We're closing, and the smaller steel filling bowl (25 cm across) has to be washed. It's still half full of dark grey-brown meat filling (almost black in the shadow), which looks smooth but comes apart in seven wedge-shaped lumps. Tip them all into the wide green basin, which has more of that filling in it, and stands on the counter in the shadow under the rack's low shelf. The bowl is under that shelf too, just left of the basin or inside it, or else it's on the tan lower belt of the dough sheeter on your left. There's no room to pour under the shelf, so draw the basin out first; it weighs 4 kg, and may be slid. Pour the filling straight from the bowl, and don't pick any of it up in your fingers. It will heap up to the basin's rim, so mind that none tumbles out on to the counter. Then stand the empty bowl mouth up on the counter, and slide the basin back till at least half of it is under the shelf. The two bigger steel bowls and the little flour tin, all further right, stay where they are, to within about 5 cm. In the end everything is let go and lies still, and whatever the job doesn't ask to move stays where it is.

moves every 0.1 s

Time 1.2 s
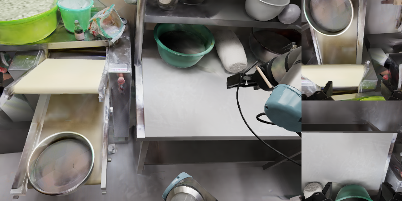C554 R584620354495589546400498494088 L401617340495588547400499491088

R499504508499504501500
R498508516499508503500
R495520538497518506494
R492530557496527510494
R490539575494535513489
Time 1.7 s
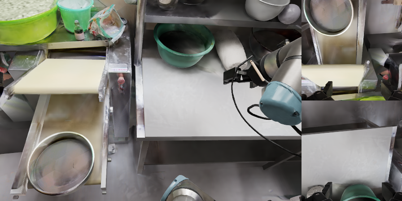C554 R584623361497589545400493506086 L401617340495588547400499491088

R487546588493541515489
R486549595493544516487
R485550600493546517490
R484552601492547517488
R484552602492547517490
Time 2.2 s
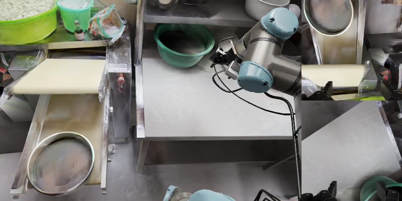C554 R581638389500592539416479550073 L401617340495588547400499491088

R484553602492547517488
R484553602492547517491
R484554602492548517488
R484554602492548517490
R485553600492545516489
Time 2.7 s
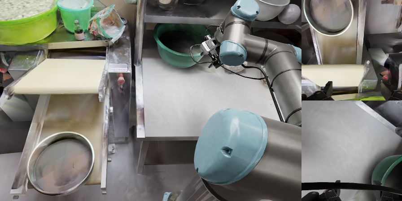C554 R578653419500595531455472585061 L401617340495588547400499491088

R485551598493542515491
R487549591494534512492
R487546586495527509495
R489542578497518506500
R490538571498511504500
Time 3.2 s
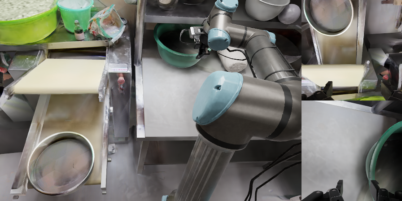C554 R576667447498596526489474596052 L401617340495588547400499491088

R492530557499505502500
R494524544
R496516529
R497510518
R498506510
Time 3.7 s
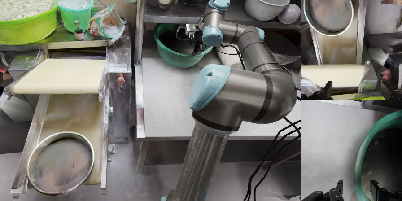C554 R575674459498597526493474596052 L401617340495588547400499491088

R499503505
R499502502
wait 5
R500503501
R500507502
R500517505
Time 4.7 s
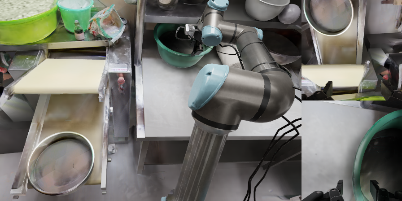C554 R574675460498597526492474596052 L401617340495588547400499491088

R500526508
R500535511
R500541512
R500543513
R500544513
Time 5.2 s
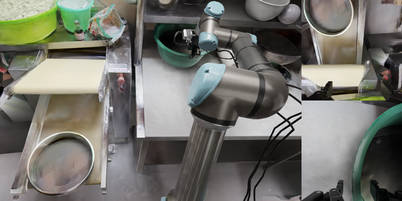C554 R574685463498597526492474596052 L401617340495588547400499491088

R500537510500500500460
R500530508500500500460
R501521505500500500460
R501513503
R501507501500500500460
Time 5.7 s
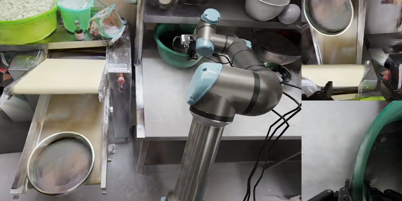C554 R574693466498597526492474596020 L401617340495588547400499491088

R500504501500500500472
R500502500500500500487
R500501500500500500488
R500501499500500500491
R500501499500500500491
R500500499500500500491
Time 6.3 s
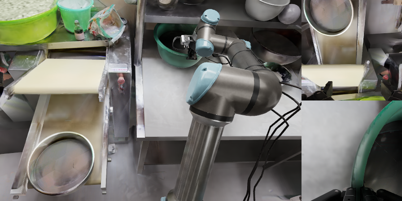C554 R574693466498597526492474596009 L401617340495588547400499491088

R500499498
R501496497
R501494496
R501492494
R501490493
R501489491
R502488491
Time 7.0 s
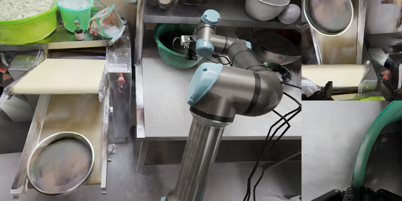C554 R574693464497597525492475596009 L401617340495588547400499491088

R502487489
R503487487
R503488485
R504489484
R504490483
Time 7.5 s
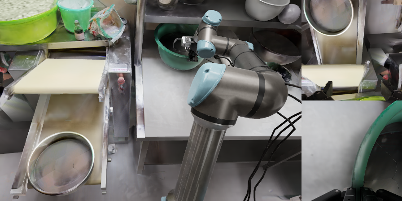C554 R575692460497597525492475597008 L401617340495588547400499491088

R504490483
R503490483
R503490482
R503491482
R503491482
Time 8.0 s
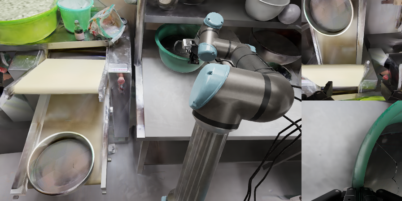C554 R575691454497597525492475597008 L401617340495588547400499491088

R504490482
R504490483
R504490483
R503490483
R503490482
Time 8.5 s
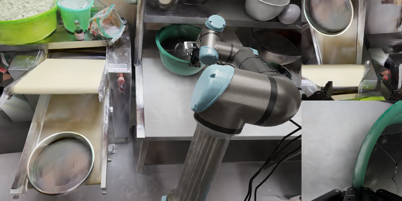C554 R575690449497597525492475597008 L401617340495588547400499491088

R503491482
R503491482
R504490483
R504490483
R504490483
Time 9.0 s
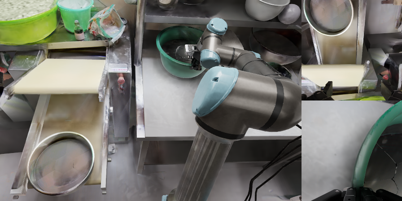C554 R576690443497597525492475597007 L401617340495588547400499491088

R503490483
R503490483
R503490483
R503491483
R503491483
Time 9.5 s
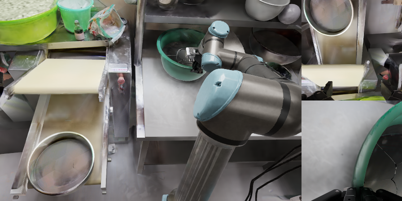C554 R576689437497597525492475597007 L401617340495588547400499491088

R504492483
R504492483
R504496482
R504500479
R504500479
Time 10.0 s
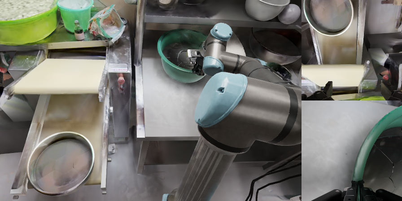C554 R577687432498596526492473596007 L401617340495588547400499491088

R503500479
R503500479
R503501479
R503501479
R503501478
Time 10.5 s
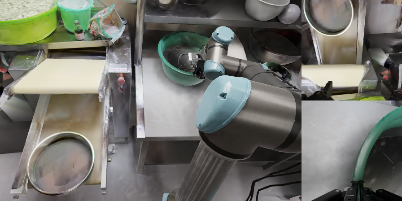C554 R577687428498596527492473596007 L401617340495588547400499491088

R500500500
hold
R499500508
R499499514
R499499513
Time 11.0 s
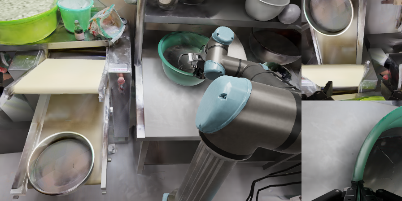C554 R577687427498596526492474596007 L401617340495588547400499491088

R499499512
R499499512
R499499511
R499499511
R499499511
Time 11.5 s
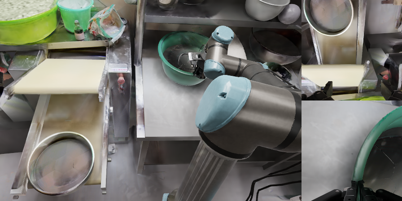C554 R577687428498597526492474596007 L401617340495588547400499491088

R499499510
R499499509
R499499509
R499499508
R499499504
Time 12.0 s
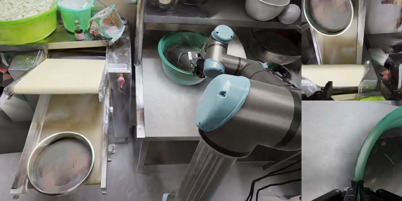C554 R577687429498597526492474596007 L401617340495588547400499491088

R499498502
R500498499
R500498495
R501498491
R501498487
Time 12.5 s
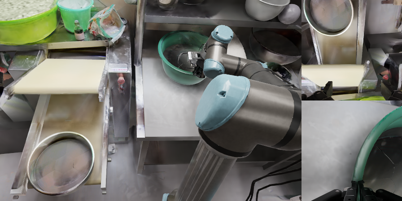C554 R577687429498597526492474596007 L401617340495588547400499491088

R502498484
R502498483
R503498483
R503498483
R503498482
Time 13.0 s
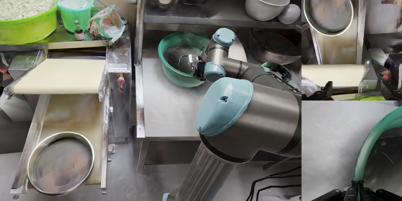C554 R577687424498597526492474596007 L401617340495588547400499491088

R503498482
R503498482
R500500500
hold
R500500503
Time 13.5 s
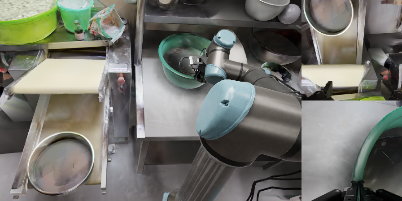C554 R578687422498597526492474596007 L401617340495588547400499491088

R500500503
R499500508
R499499506
R498499511
R498499515
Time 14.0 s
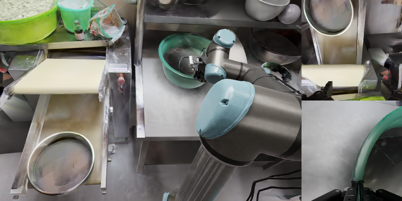C554 R578687423498597526492474596007 L401617340495588547400499491088

R498499515
R498499512
R499499509
R499499509
R499499508
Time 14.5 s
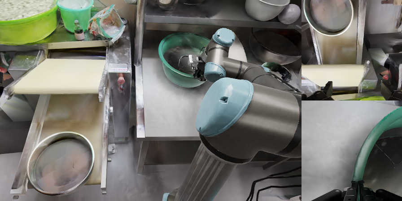C554 R577687424498597526492474596007 L401617340495588547400499491088

R499498508
R499498508
R499498508
R499498505
R499498503
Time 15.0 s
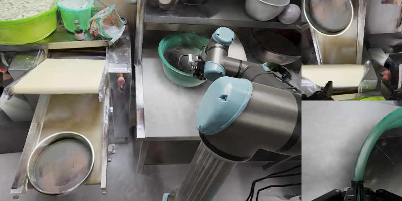C554 R577688426498597526492474596007 L401617340495588547400499491088

R499498501
R500498499
R500497497
R500496494
R501496491
R501496487
R502497486
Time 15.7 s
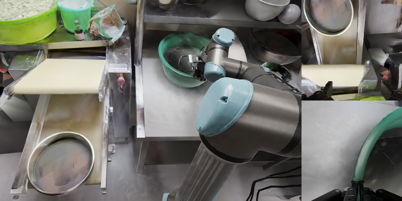C554 R577688424498597526492474596007 L401617340495588547400499491088

R502497486
R502497486
R503497485
R503497485
R503497485
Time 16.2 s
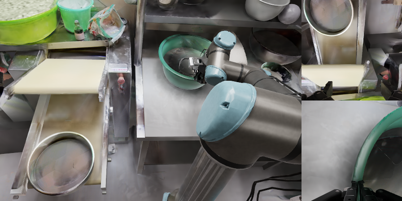C554 R578687420497597526492474596007 L401617340495588547400499491088

R503497485
R502497485
R502497485
R502497485
R502497485
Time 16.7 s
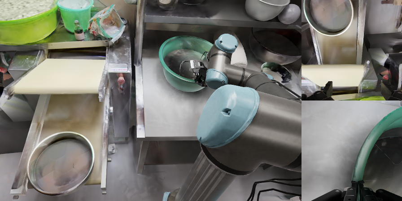C554 R578687416497597526492474596007 L401617340495588547400499491088

R503498485
R503498485
R503499485
R503499485
R503499485
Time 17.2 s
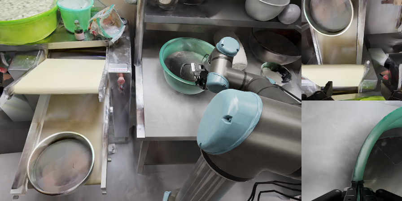C554 R578687411498597526492474596007 L401617340495588547400499491087

R502500485
R502500484
R502501484
R502501484
R503502484
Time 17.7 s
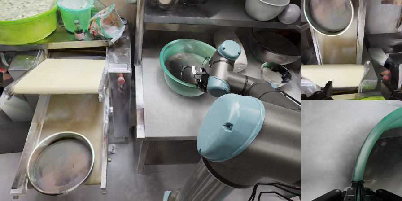C554 R579687407498596527492473596007 L401617340495588547400499491087

R503502483
R503502483
R500500500
hold
R499499507
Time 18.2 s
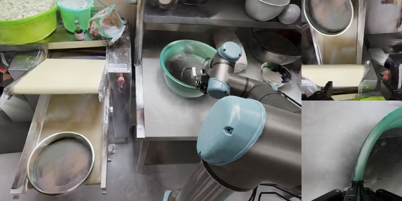C554 R579687406498596526492473596007 L401617340495588547400499491087

R499499507
R499499507
R499498511
R499498511
R499498510
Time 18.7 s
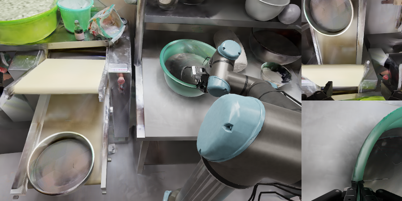C554 R579687407498597526492474596007 L401617340495588547400499491087

R499498507
R499498506
R499498505
R499498505
R499498505
R499497504
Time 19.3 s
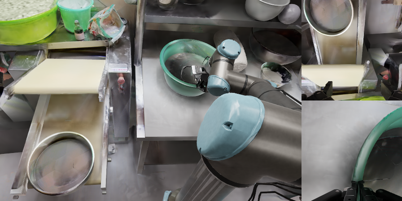C554 R579687408498597526492474596007 L401617340495588547400499491087

R500497502
R500500500
hold
hold
R500499499
R500498499
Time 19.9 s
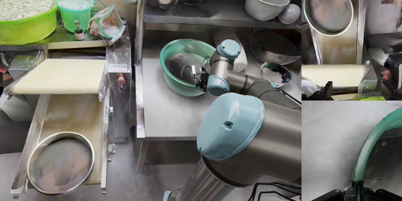C554 R579688408498597526492474596007 L401617340495588547400499491087

R500498498
R499499503
R499499503
R499499503
R499499503
R500499502
hold
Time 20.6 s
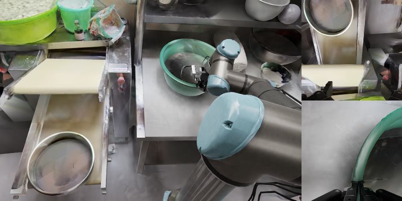C554 R579688409498597526492474596007 L401617340495588547400499491087

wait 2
R500499500
R500498499
R500498497
R501497494
R501497492
R501497490
R502497489
R502497489
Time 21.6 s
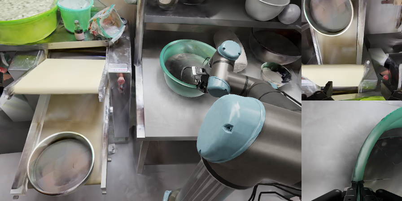C554 R579687407497597526492474596007 L401617340495588547400499491087

R502497489
R502497489
R502498489
R502498489
R502499489
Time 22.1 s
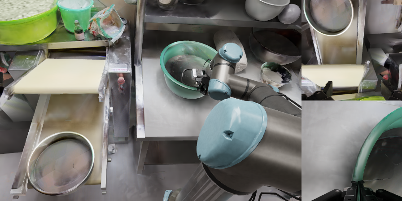C554 R579687403497597526492474596007 L401617340495588547400499491087

R502499489
R502500489
R502501489
R502501489
R502502489
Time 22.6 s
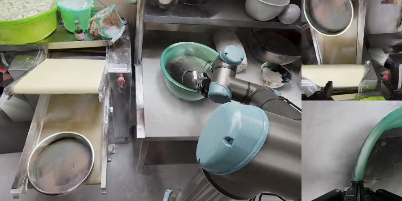C554 R579687401498596527492473596007 L401617340495588547400499491087

R502503488
R502503488
R502504488
R502505487
R500500500500500500493
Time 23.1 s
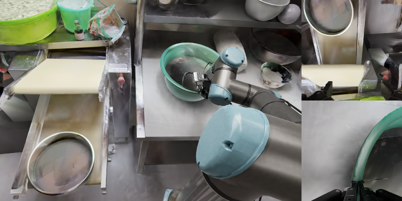C554 R579687399498596527492473596007 L401617340495588547400499491087

hold
R499498505
R499498505
R499498505
R499498505
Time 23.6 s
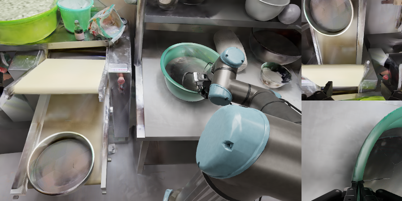C554 R579687399498596527492473596007 L401617340495588547400499491087

R499498504
R500498504
R500498503
R500498503
R500498503
R500498502
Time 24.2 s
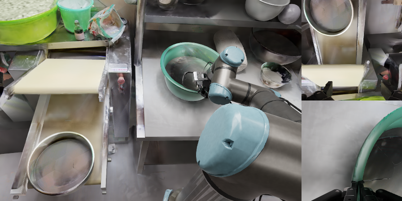C554 R579687400498596527492473596007 L401617340495588547400499491087

R500498502
R500498502
R500498501
R500497499
R500497497
R501496495
R501497493
R501497491
R501499492
R501500493
R501502493
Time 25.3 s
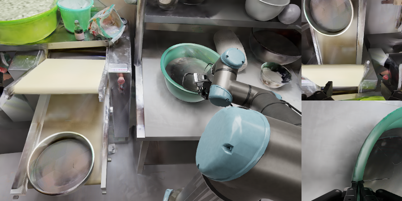C554 R579687398498596527492473596007 L401617340495588547400499491087

R501504493
R501506493
R501509492
R502511491
R502513490
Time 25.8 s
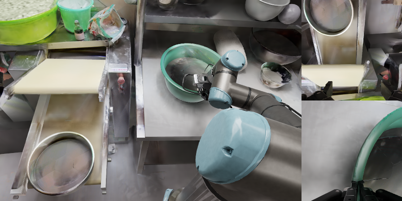C554 R580688398498596529492471595007 L401617340495588547400499491087

R502515489
R502518488
R502519487498500500540
R502520487498500500540
R502520487498500500540
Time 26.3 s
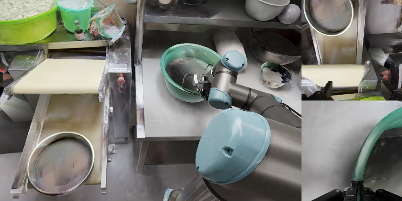C554 R580688397498596529492471595010 L401617340495588547400499491087

R502520487498500500540
R502518489499500500539
R502510493500500500523
R501505496500500500508
R501502498500500500505
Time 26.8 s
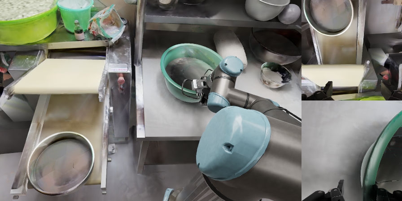C554 R580693394498596527492473596051 L401617340495588547400499491087

hold
hold
hold
R500498501
R500498501
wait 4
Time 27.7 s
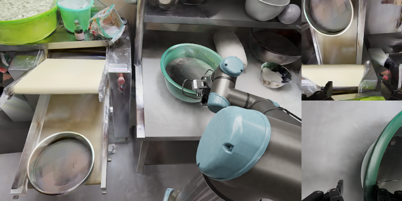C554 R580693394498596527492473596052 L401617340495588547400499491087

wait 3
R499496499
R499491499
R500478497
R500465497
R496453491500498500500
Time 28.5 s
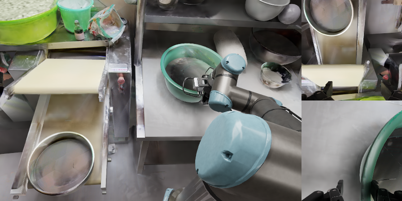C554 R580688394498596527492473596052 L401617340495588547400499491087

R493445485500496501500
R479450471501489501500
R466457458501483502500
R449471442502474502500
R435484429503468503500
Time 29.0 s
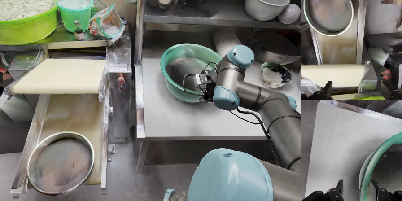C554 R572674385493596528480472594052 L401617340495588547400499491087

R426492420503463503500
R421498414503460504500
R419500412503459504500
R418502410503458504500
R417502410504458504500
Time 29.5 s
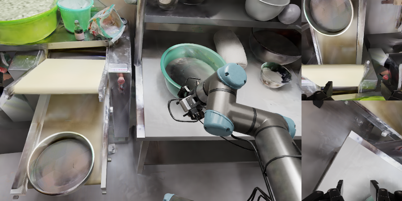C554 R548672361479594525446467577052 L401617340495588547400499491087

R417502409504458504500
R417503410504458504500
R418504410504459503500
R419507415503461503500
R420511420503464503500
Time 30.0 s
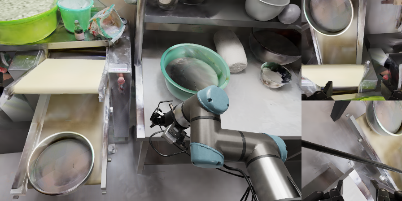C554 R522673336466593517420462546052 L401617340495588547400499491087

R422517429502468503500
R423522437502472502500
R425529448502478502500
R427536456501483501500
R429543467501488501500
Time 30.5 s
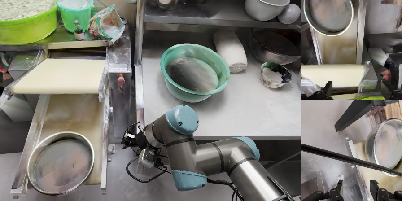C554 R498680319461591509411459522052 L401617340495588547400499491087

R431549475500492501500
R432554481500495500500
R432557485
R437555488
R442552490
